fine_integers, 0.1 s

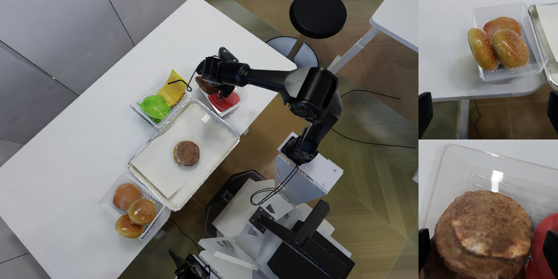R 400 -265 56, 24 -32 -92, -97 -6 -23, 99. L 94 293 155, 80 4 -60, 0 -100 -7, 100. Camera 143 42 745, 16 -17 -97, -73 -68 0
39990,-26529,5577,21521,-21094,6273,9871,9386,29323,15549,-27509,534,-13787,9960

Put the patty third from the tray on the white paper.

39999,-26526,5574,21516,-21097,6303,9412,9391,29317,15559,-27510,534,-13792,9960
